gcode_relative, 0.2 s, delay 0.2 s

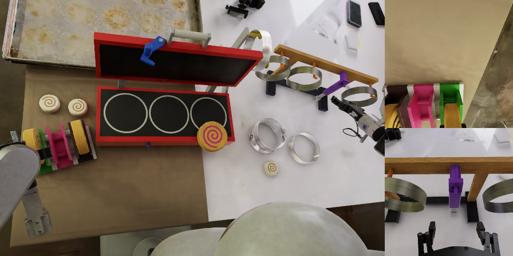R 461 -621 178, 76 -20 -62, -26 -96 0, 69. L 323 379 114, 28 10 -95, -24 97 3, 27. Camera 153 203 864, 29 -31 -91, -11 -95 29

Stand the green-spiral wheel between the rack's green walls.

T1 G91 G1 X0.0 Y0.0 Z0.0 A0.0 B0.0 C0.0 S69.4
T2 G91 G1 X-0.3 Y0.2 Z0.1 A0.0 B0.0 C0.0 S0.0
